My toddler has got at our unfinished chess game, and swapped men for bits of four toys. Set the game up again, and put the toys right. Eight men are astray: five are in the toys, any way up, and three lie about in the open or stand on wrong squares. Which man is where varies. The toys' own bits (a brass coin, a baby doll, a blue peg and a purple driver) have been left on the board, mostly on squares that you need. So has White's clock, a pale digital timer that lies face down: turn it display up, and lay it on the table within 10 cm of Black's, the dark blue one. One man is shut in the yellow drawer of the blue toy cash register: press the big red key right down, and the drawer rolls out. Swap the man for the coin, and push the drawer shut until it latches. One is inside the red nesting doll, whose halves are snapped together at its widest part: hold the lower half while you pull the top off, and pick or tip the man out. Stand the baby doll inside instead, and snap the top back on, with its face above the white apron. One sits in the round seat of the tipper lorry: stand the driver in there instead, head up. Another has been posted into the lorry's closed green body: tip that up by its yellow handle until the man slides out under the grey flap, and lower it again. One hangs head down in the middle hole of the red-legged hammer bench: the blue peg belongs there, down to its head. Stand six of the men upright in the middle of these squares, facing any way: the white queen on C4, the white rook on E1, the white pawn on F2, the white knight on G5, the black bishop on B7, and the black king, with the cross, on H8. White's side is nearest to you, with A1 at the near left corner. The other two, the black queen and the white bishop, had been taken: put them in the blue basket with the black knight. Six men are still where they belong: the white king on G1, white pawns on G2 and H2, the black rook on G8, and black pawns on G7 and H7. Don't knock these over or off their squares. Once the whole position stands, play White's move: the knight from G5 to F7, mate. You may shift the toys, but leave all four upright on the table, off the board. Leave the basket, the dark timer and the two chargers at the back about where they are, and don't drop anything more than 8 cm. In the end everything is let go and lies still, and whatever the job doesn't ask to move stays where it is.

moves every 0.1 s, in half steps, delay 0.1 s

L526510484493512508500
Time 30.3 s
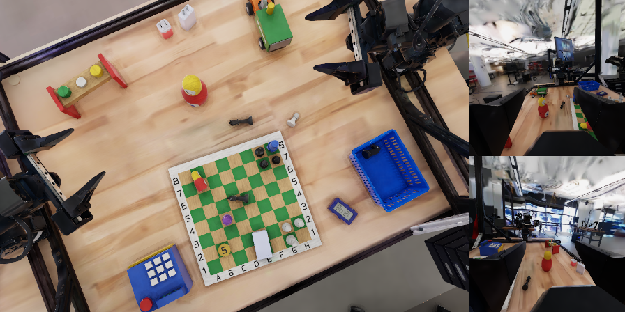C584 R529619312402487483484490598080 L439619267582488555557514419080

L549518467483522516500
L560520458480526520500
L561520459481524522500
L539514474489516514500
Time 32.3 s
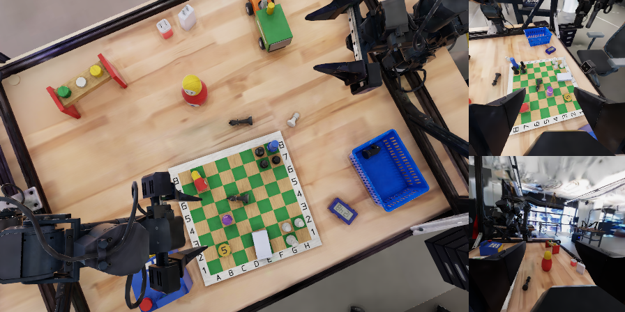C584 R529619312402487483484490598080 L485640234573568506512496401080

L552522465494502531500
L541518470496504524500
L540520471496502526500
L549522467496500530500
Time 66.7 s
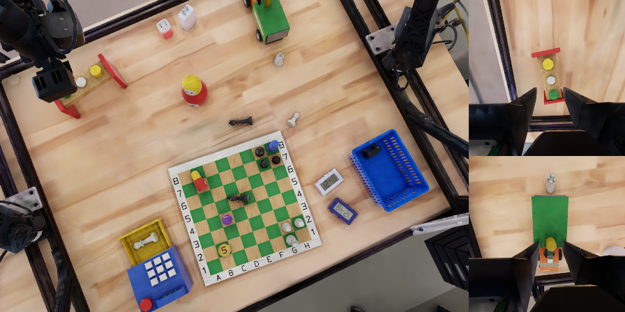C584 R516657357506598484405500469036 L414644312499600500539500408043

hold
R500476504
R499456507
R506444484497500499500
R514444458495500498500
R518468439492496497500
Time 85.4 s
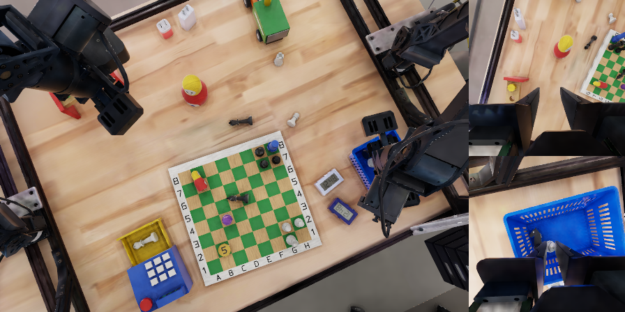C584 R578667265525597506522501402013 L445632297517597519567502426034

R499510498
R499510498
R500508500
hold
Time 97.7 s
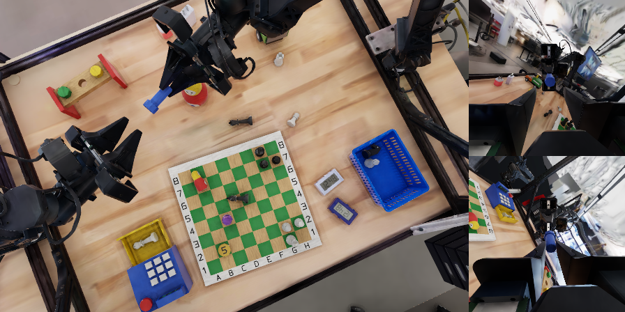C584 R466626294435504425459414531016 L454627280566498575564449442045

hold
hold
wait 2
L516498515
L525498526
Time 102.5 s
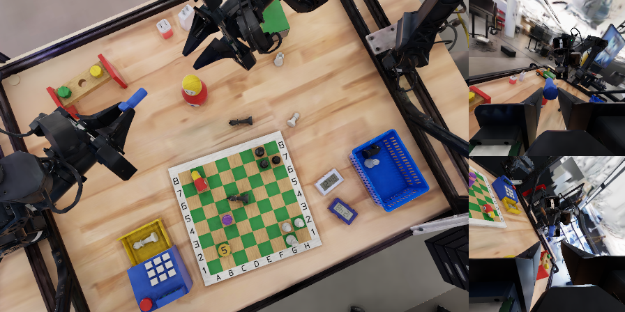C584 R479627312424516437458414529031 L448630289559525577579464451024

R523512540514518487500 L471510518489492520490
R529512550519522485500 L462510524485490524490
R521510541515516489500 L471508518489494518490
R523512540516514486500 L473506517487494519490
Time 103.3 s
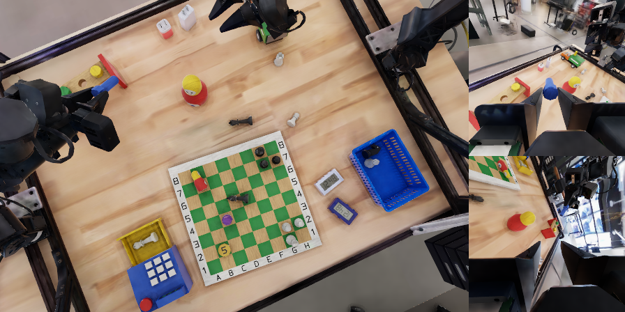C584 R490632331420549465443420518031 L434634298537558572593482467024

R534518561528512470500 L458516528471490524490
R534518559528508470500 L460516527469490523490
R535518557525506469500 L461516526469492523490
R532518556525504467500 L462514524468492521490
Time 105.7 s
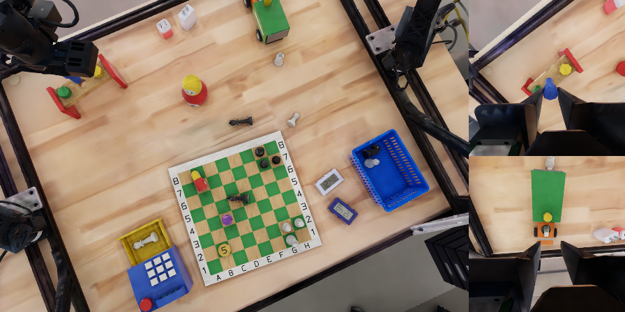C584 R512649365500600500407500464031 L413646311498600499599501487024

hold
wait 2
L502502499
L505504498
L508506499
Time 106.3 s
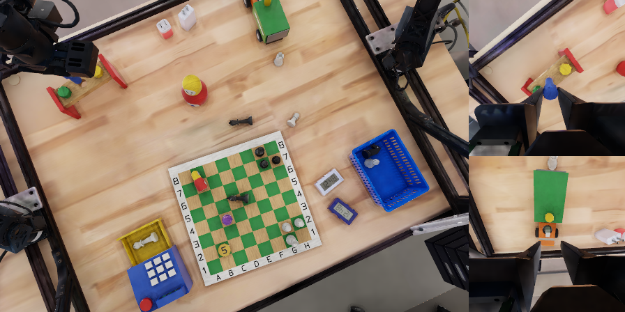C584 R512649365500600500407500464031 L413647310498600499599501487024

L508508499
L504506498
L502504499
L500506500
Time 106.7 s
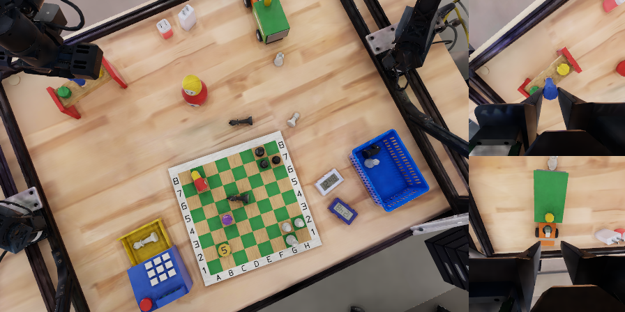C584 R512649365500600500407500464031 L414648310498600499599501487024

L500508500
L501508502
L500508500
L500510500
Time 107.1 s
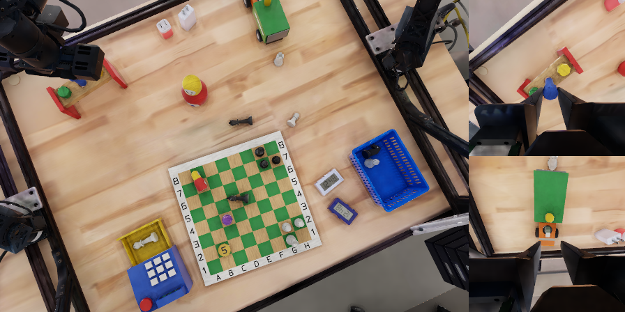C584 R512649365500600500407500464031 L414649310498600499599501488024

L500508500
L500506500
L500508500
L500512500
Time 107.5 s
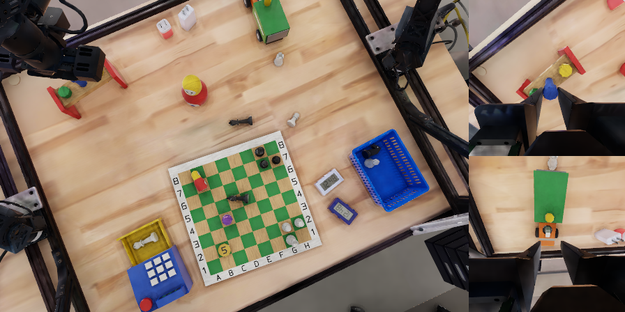C584 R512649365500600500407500464031 L414651310498600499599501488024

L501510502
L500510500
L500512500
L500510500
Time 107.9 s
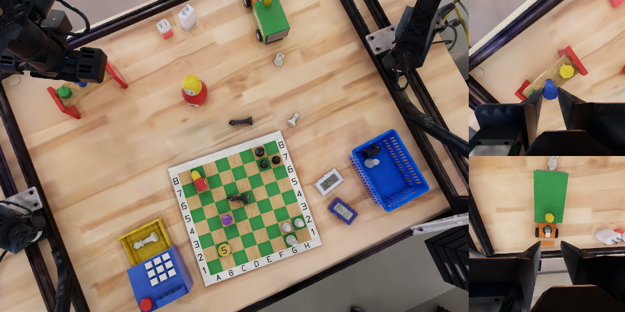C584 R512649365500600500407500464031 L414653310498600499599501488024

L500510500
L500510500
L500508500
L500510500
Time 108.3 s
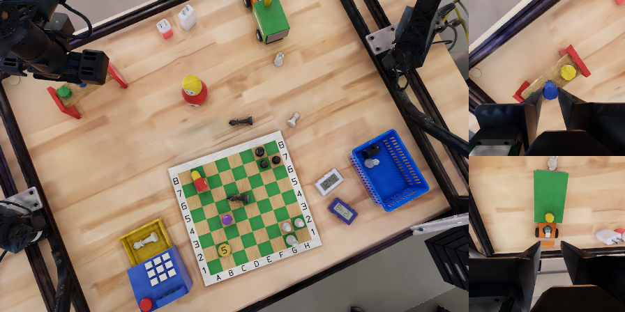C584 R512649365500600500407500464031 L414655310498600499599501488024

L500510500
L500512500
L500510500
L500510500
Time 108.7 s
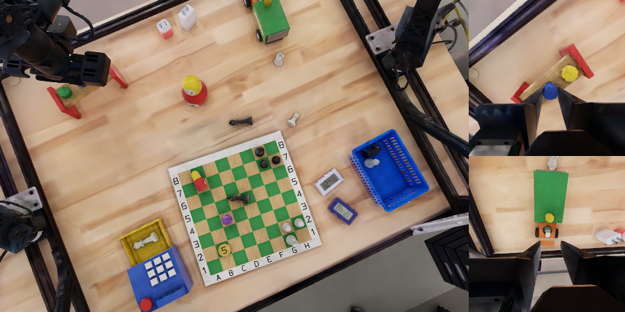C584 R512649365500600500407500464031 L414657310498600499599501488024

L500510500
L501512502
L500510500
L500504500
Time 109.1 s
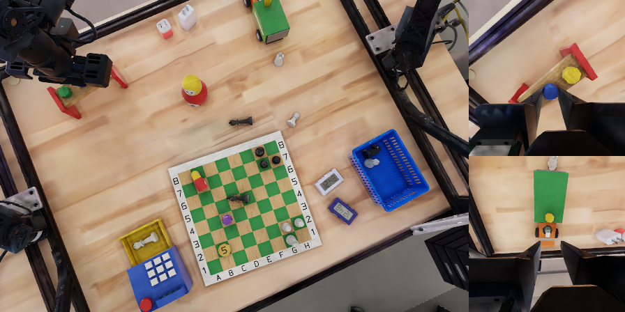C584 R512649365500600500407500464031 L414659310498600499599501488024

hold
hold
hold
R503530497 L500500500502502499514
R506556495500502500500 L500502500500502500511
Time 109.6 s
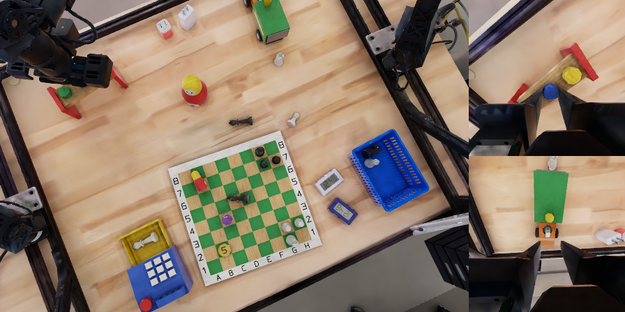C584 R513650365500600500407500464031 L414659310499600499599501488026

R505550496 L500500500500500500508
R499540498 L500486500
R498538501 L500478500
R500540500 L501476502
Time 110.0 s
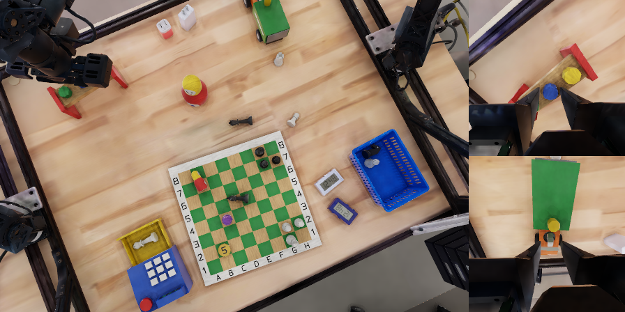C584 R513660364500600500407500464031 L414657310499600499599501487034

R499528503 L500484500
R499512503 L500484500
L500482500
L500482500
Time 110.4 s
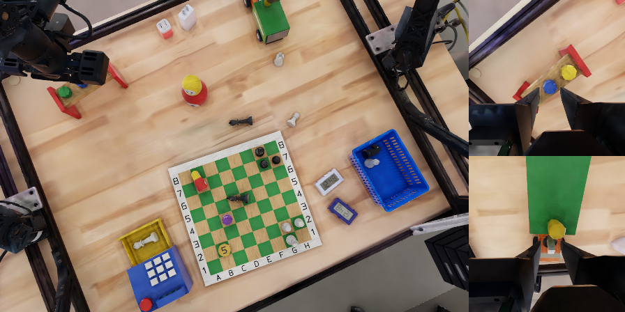C584 R513664364500600500407500464031 L414654310499600499599501487034

L500486500
L500488500
L500490500
L500488500
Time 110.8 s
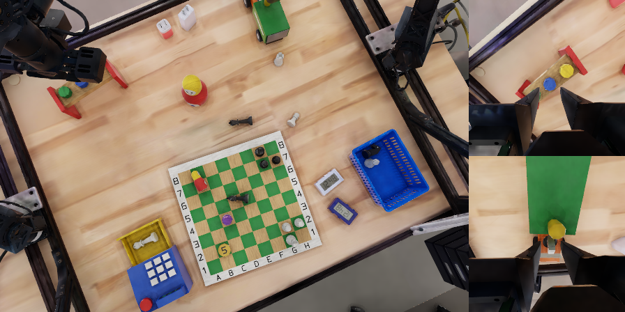C584 R513664364500600500407500464031 L414651310499600499599501487034

L500488500
L501490502
L501494502
hold
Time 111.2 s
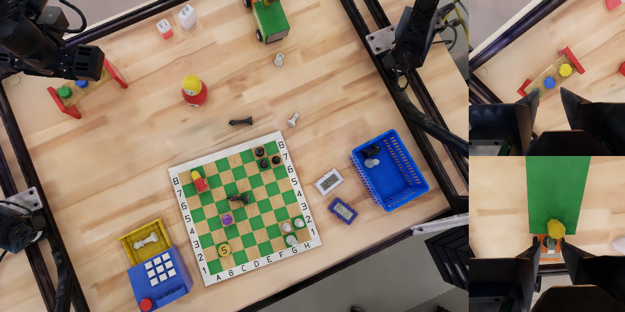C584 R513664365500600500407500464031 L414650310499600499599501487034

hold
hold
hold
R500500500500502500469
R499500498500502500469
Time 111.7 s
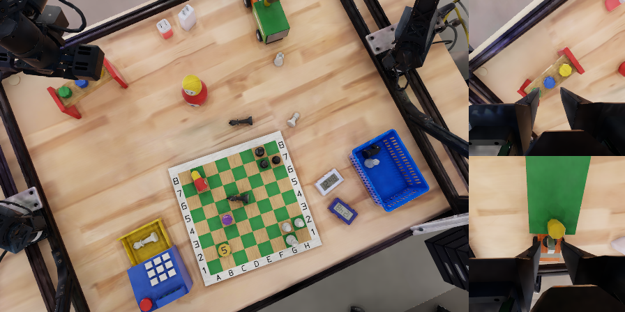C584 R513664365500600500407500465019 L414650310499600499599501487034

R499500498500500500481
R502502499499500498491
R500500500500500500491
R500500500500500500491
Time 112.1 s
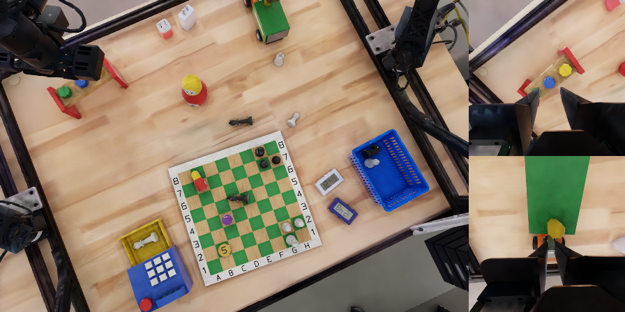C584 R513664365500600500406500465010 L414650310499600499599501487034

R504490498
R500476500
R500462500
R500456500
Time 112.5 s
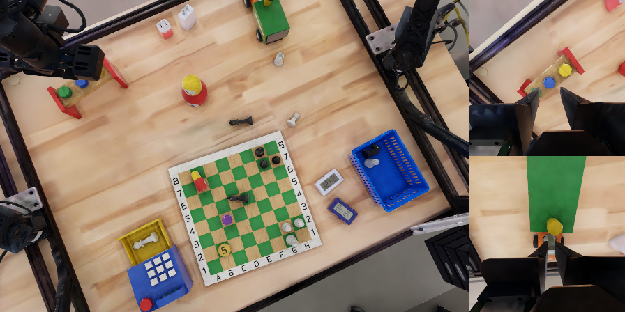C584 R513660365500600500406500465010 L414650310499600499599501487034

R500472500
R500490500
hold
hold
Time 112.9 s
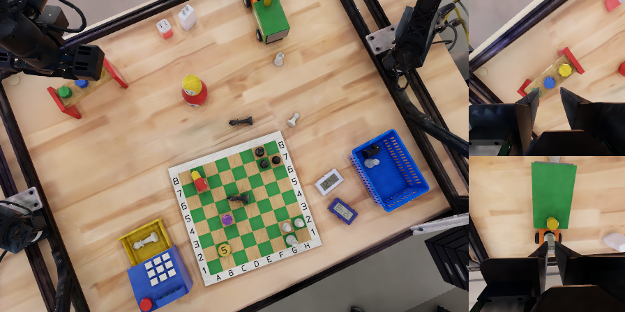C584 R513656364500600500406500465010 L414650310499600499599501487034

hold
R500470500
R501442502
R502424479
R505420458500502500491
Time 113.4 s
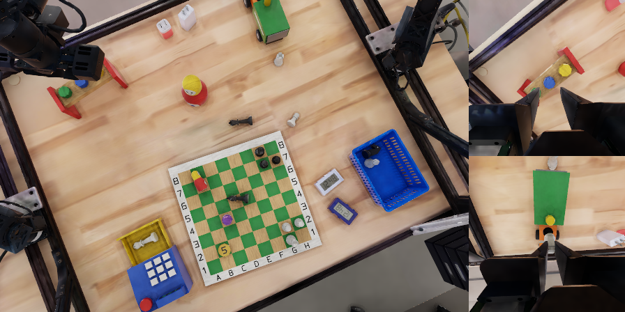C584 R513647364500600500406500465009 L414650310499600499599501487034

R503454439
R502486431500500500491
R506506425500496500491
R504504450
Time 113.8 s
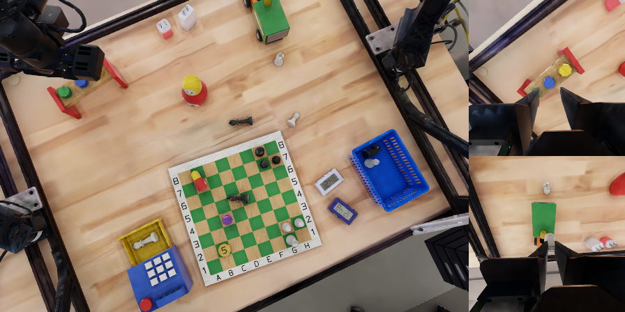C584 R514641350501600500407501464009 L414650310499600499599501487034

R504506450498498501491
R501506440498498501491
R503510424499494498491
R503506448
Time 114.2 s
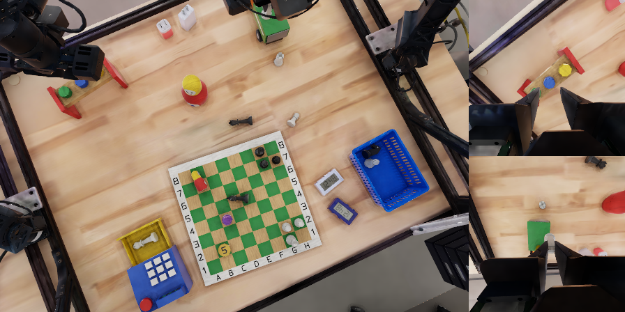C584 R514642338500600500407500462009 L414650310499600499599501487034

R504506450500496500491
R503508439498496501491
R504512426498494501491
R502508451
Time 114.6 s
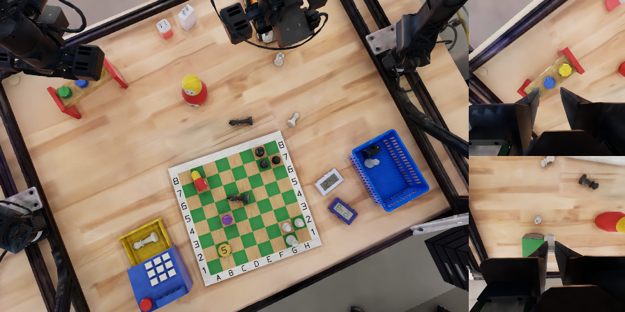C584 R515644327500600500409500459009 L414650310499600499599501487034

R502506451500496500491
R503508439500496500491
R505512423500494500491
R502510451
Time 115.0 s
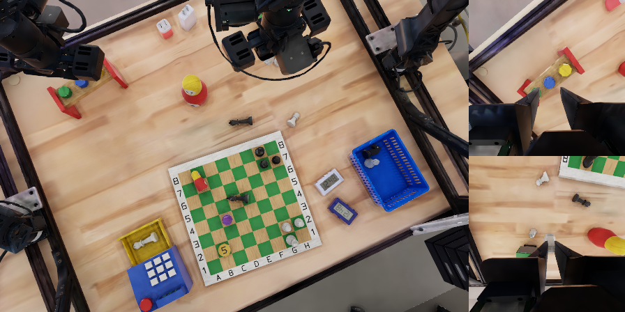C584 R515646315500600501410500456009 L414650310499600499599501487034

R502508451500496500491
R503510439
R506512425497494499491
R502508451
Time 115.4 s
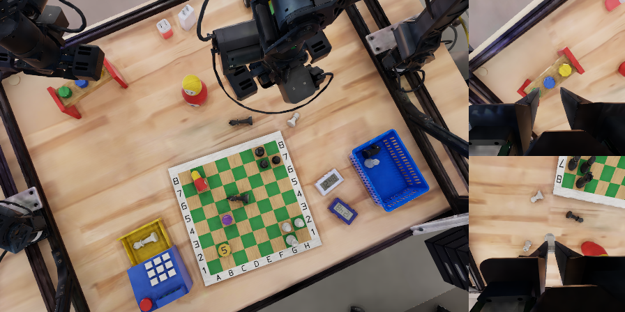C584 R516648304500600501411500454009 L414650310499600499599501487034

R501508453
R502508437
R504512426500498500491
R502508451
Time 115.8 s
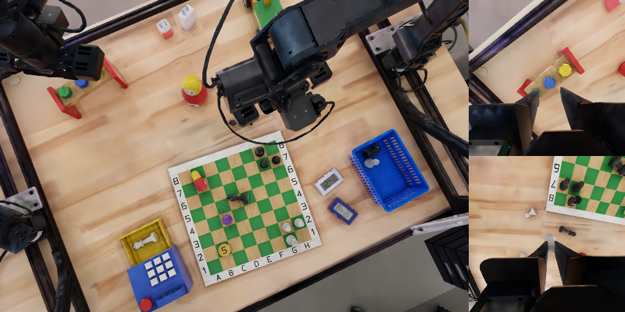C584 R516650292500600501412500453009 L414650310499600499599501487034

R501508453
R502510437
R506514425
R502508451499502498491
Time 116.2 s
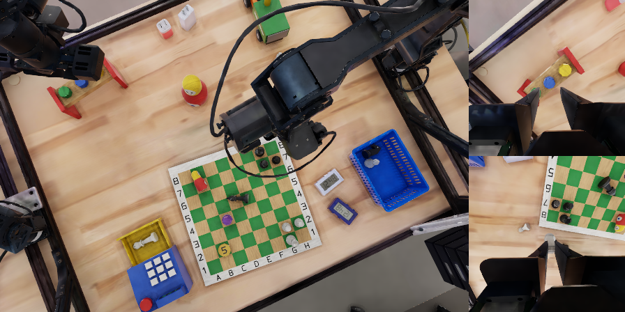C584 R517652280500600501412500452009 L414650310499600499599501487034

R501508453
R503512439497502499491
R506514425497504499491
R504510450
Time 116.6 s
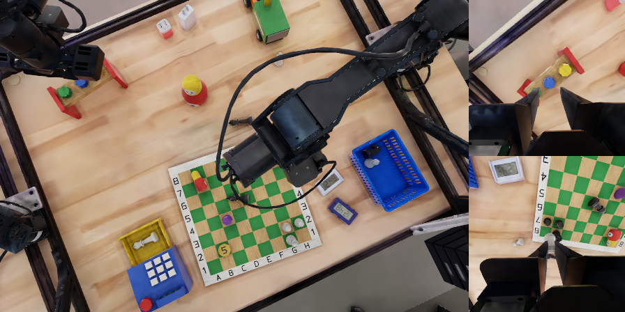C584 R517655269500600500412500453009 L414650310499600499599501487034

R501512453500504500491
R502516442500506500491
R503516435
R502512451500506500491
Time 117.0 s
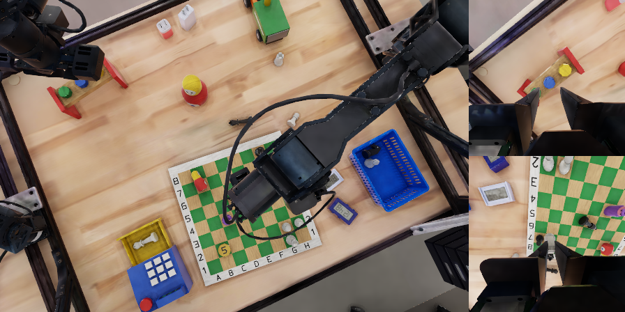C584 R517658258500600500410500457009 L414650310499600499599501487034

R500522471
R501528482500504500491
R500528489
R500522489500504500491
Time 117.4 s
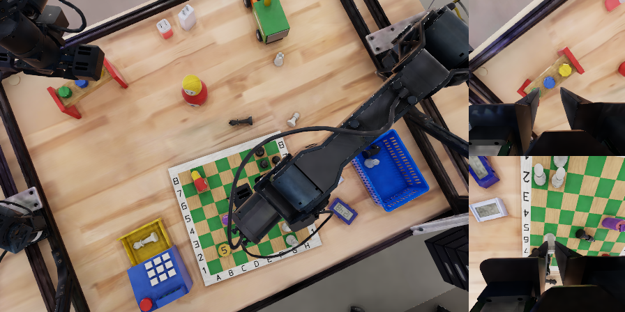C584 R518662253500600501409501459009 L414650310499600499599501487034

R501518493
R501516493
R500512496499502498491
R498510496
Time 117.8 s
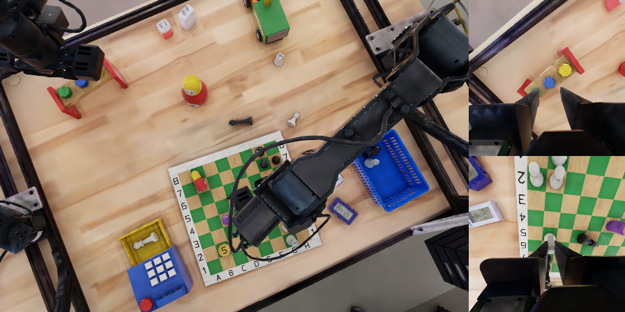C584 R518665252501600501408501460009 L414650310499600499599501487034

R499510498
R500510496
R502510495500502500491
R501508497
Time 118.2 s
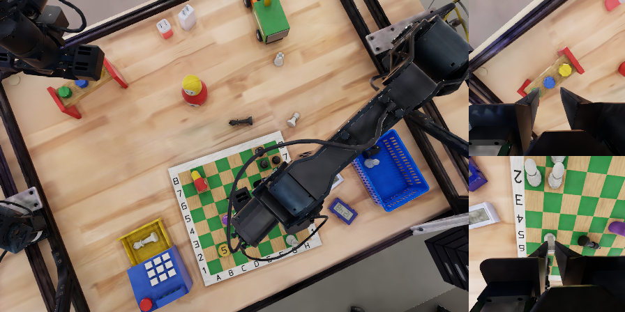C584 R517667252501600501408501461009 L414650310499600499599501487034

R502504499
hold
R503504501
R502504499
R502504499
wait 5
R500502500500500500529 L505502478503516501492
R502502499500500500529 L509504456503532503492
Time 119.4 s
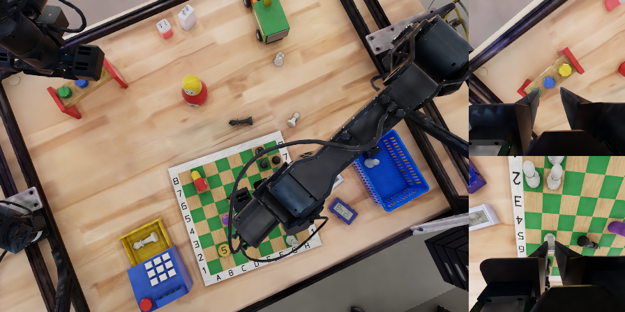C584 R517667251500600500408500462014 L414650309499600499599501485032

R502476499500500500524 L511506447504542505495
R501446502500500500505 L510506449504542505500
R497438499495514502500 L509504452504540505500
R491444495489528505500 L509504452505540506500
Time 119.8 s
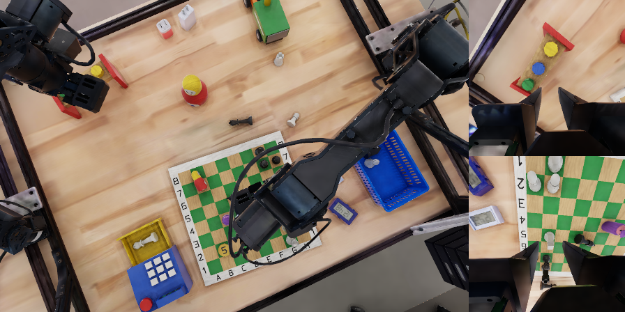C584 R518660251500600500407500463038 L417650298497600503590504457027

R478458490485534505500 L509504452505540506500
R470466487485536505500 L510504454504540505500
R466470487485536505500 L508502455504540505500
R465476485485536505500 L508504455504540505500
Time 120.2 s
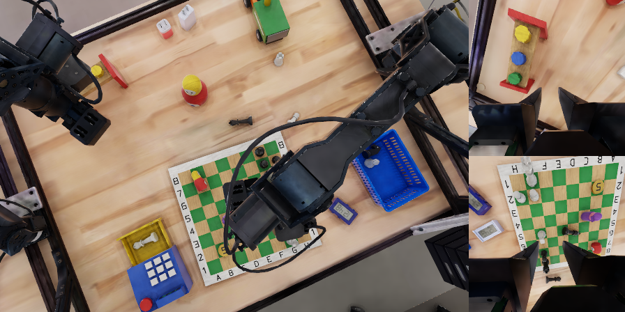C584 R512653249495599491401494488038 L419651289496600507575508434027

R464478483482536504500 L507504457504540505500
R462478484482534504500 L508502459504540505500
R464482483483534501500 L508502459505542506500
R464484483481534502500 L508504459505542506500
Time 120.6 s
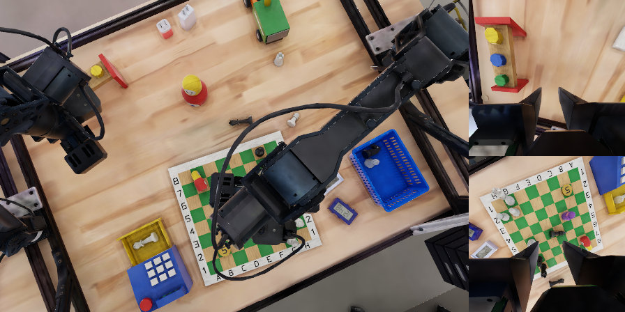C584 R505650246489598482401491513038 L420651280496599511553512416027

R464486483480534500500 L509504461504540505500
R466490483480534500500 L507502462504540505500
R468494482479534498500 L508502464504540505500
R469504481479534498500 L508502464504540505500
